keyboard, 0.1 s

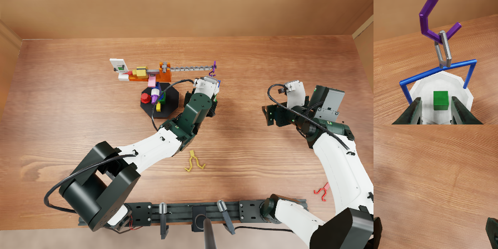R 307 646 286, -17 75 64, 97 0 25, 92. L 66 630 340, 34 38 86, 93 0 -37, 26. Camera 785, -1 95 32, 100 1 0

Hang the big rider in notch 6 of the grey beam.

L> a1 r1 s2
